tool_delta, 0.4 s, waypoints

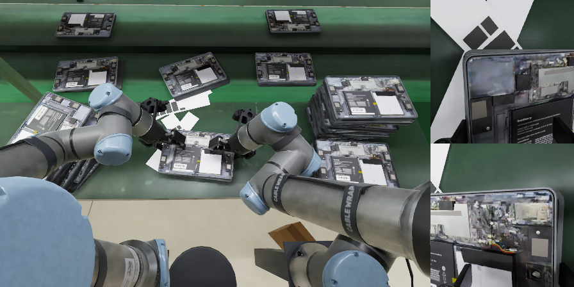R 40 724 286, -40 91 4, 91 41 -11, 88. L -134 720 308, 41 91 -4, 90 -42 -10, 88. Camera 767, 2 91 41, 100 -2 0

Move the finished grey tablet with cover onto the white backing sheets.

R477472512501503506500 L485475492499497507500
